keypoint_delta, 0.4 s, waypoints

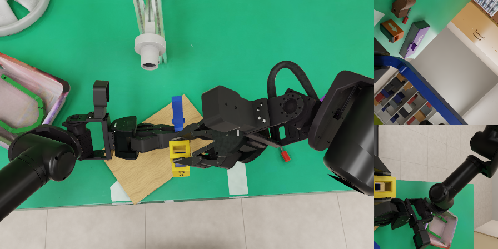R -7 629 172, -77 63 -5, -6 1 100, 30. L -23 818 259, 100 0 6, 4 -70 -71, 12. Camera 978, 0 94 33, 100 0 0

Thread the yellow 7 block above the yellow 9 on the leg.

R500512500500501513502501485 L500500500499509508501492491
